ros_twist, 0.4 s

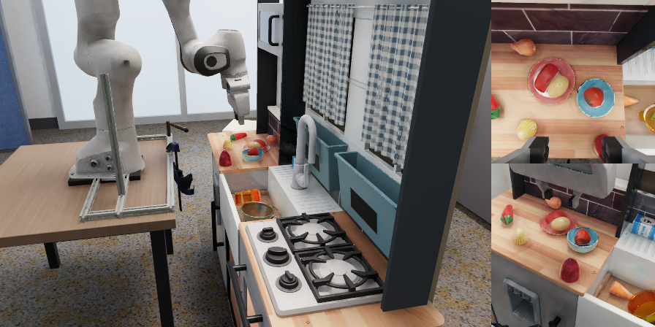R 388 55 135, 10 -1 -99, 2 -100 1, 45. Camera 166 -1171 494, 18 90 -39, 98 -20 -1

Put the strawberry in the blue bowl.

twist: {linear: {x: -0.001, y: 0.001, z: 0.000}, angular: {x: -0.01, y: -0.01, z: 0.00}}
gripper: {position: 0.046}
